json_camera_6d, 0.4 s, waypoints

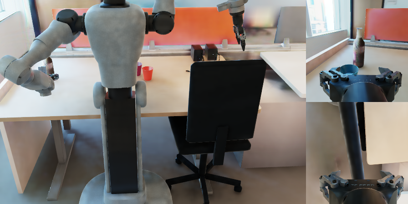R 447 -276 1573, 24 85 46, 2 -48 88, 101. L -647 -159 1880, -29 -24 93, 96 -15 26, 102. Camera 919, 0 -88 -48
{"right": {"position": [0.447, -0.276, 1.573], "rotation": [-0.969, 0.203, 0.138, 0.023, -0.482, 0.876], "gripper": 0.101}, "left": {"position": [-0.647, -0.159, 1.880], "rotation": [-0.073, -0.959, -0.275, 0.956, -0.146, 0.255], "gripper": 0.102}}

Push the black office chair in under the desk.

{"right": {"position": [0.449, -0.276, 1.568], "rotation": [-0.968, 0.204, 0.143, 0.030, -0.474, 0.880], "gripper": 0.102}, "left": {"position": [-0.647, -0.159, 1.880], "rotation": [-0.073, -0.958, -0.276, 0.956, -0.146, 0.255], "gripper": 0.102}}
